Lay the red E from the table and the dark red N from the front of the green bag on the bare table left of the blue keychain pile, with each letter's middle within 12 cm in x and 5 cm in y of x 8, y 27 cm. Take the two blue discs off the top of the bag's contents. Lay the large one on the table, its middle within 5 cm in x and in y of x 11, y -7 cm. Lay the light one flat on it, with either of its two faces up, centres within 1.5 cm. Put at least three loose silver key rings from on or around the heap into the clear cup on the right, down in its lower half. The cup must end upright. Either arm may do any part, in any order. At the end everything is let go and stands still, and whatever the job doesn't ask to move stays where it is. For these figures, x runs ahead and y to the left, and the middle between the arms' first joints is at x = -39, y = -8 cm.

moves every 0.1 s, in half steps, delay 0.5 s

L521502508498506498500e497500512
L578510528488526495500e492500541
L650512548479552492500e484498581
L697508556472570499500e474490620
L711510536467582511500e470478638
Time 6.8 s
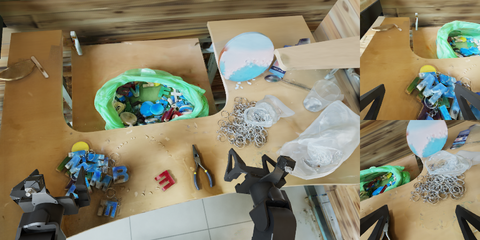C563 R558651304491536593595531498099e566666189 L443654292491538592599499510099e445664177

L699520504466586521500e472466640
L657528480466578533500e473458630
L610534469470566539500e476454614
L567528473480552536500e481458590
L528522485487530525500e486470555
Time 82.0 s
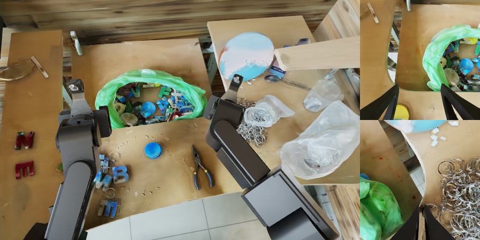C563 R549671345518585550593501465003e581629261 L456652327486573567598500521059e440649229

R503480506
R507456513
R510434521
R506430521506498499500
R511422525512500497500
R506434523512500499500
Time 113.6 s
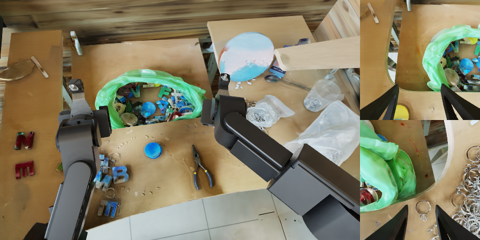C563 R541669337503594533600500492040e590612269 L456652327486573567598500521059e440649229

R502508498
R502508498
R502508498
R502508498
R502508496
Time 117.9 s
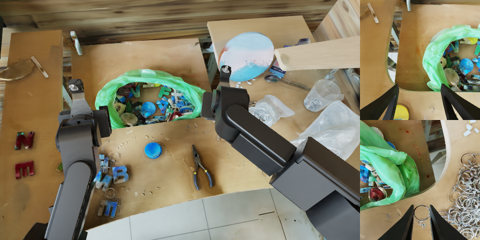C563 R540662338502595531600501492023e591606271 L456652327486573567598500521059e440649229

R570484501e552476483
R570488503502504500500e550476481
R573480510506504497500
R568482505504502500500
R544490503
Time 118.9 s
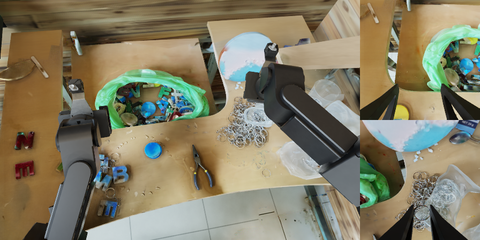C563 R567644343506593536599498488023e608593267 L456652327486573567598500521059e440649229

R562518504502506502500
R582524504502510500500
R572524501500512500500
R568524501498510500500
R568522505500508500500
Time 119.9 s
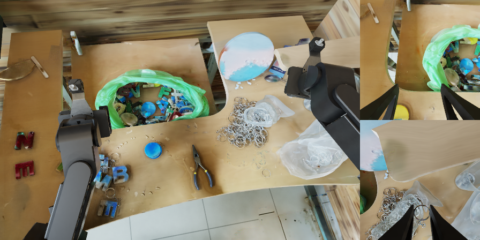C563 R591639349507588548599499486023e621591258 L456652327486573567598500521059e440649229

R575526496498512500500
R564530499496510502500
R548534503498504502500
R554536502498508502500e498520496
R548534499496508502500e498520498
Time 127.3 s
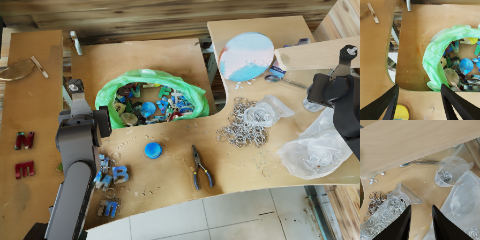C563 R602636343513584553597500476030e628595250 L455652327486573567598500521059e440649229

hold
hold
hold
hold
hold
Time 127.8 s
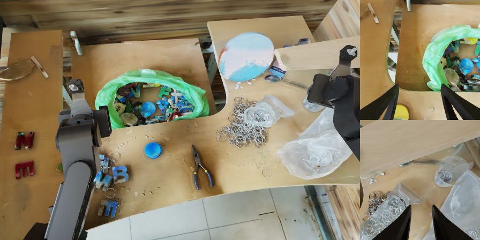C563 R602636343513584553597500476030e628595249 L455652327486573567598500521059e440649229

hold
hold
hold
hold
hold
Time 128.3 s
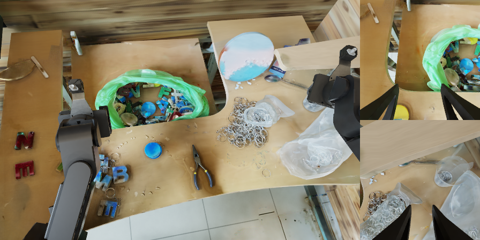C563 R602636343513584553597500476030e628595249 L455652327486573567598500521059e440649229

done
